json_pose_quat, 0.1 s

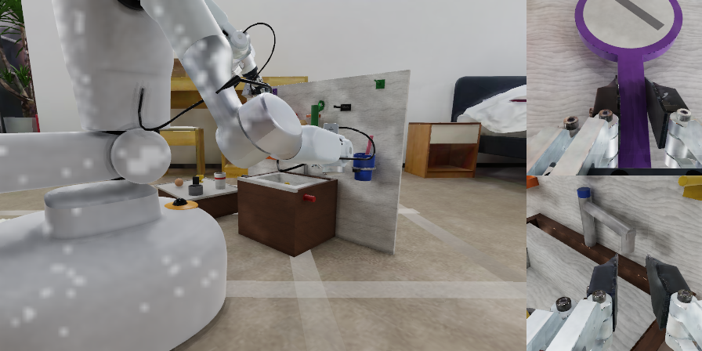R 614 -94 293, 68 69 -26, 71 -70 0, 19. L 621 202 506, 64 5 -77, -9 100 0, 18. Camera -212 -768 448, 62 76 -18, 77 -63 0
{"right": {"position": [0.614, -0.094, 0.293], "rotation": [0.235, -0.732, -0.305, -0.563], "gripper": 0.019}, "left": {"position": [0.621, 0.202, 0.506], "rotation": [0.342, -0.041, 0.939, 0.014], "gripper": 0.018}}

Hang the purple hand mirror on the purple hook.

{"right": {"rotation": [0.235, -0.732, -0.304, -0.562], "gripper": 0.018}, "left": {"position": [0.628, 0.203, 0.504], "rotation": [0.341, -0.041, 0.939, 0.013], "gripper": 0.001}}
